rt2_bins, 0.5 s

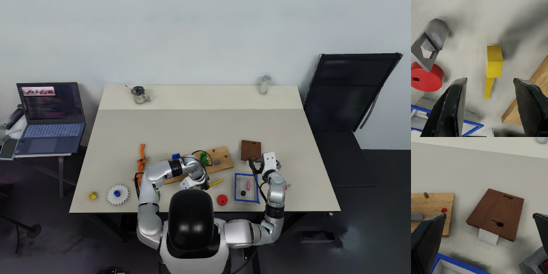R 341 -271 168, 89 21 -40, 23 -97 2, 78. L 265 -42 57, 12 -24 -96, 90 44 0, 40. Camera -180 -18 1068, 57 -2 -82, 0 -100 2

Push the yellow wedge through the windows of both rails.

0 128 124 130 131 126 122 1 128 128 128 128 128 127 128
